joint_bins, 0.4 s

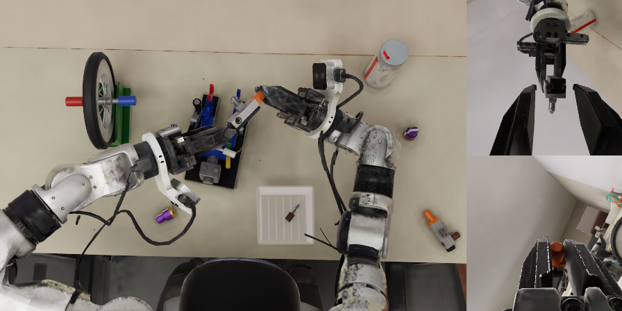R joints -57 -19 -13 44 70 73 56, 346 -23 233, 20 85 49, 36 40 -84, 12. L joints -83 91 -75 -26 25 -20 6, 282 32 233, 45 -86 -24, 31 41 -86, 28. Camera 72 8 938, 25 1 -97, 5 -100 0

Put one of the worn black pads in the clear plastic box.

128 128 128 128 128 128 128 0 130 129 128 127 129 130 131 0
